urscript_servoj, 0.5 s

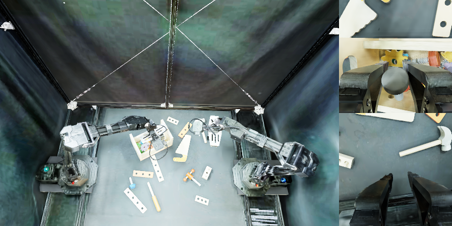R joints -36 -14 28 0 67 -31, 179 -224 166, 9 11 -99, 99 -8 8, 22. L joints 29 18 11 -19 48 103, 187 38 69, -10 -32 -94, -47 85 -24, 20. Camera -225 26 1227, 45 -3 -89, 1 -100 4
servoj([-0.6234, -0.2450, 0.4897, 0.0028, 1.1663, -0.5417]) # right
rq_move(160) # right
servoj([0.5092, 0.3147, 0.1872, -0.3272, 0.8439, 1.7892]) # left
rq_move(170) # left

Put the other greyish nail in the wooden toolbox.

rq_move(159) # right
servoj([0.5153, 0.3163, 0.1889, -0.3417, 0.8500, 1.7961]) # left
rq_move(105) # left
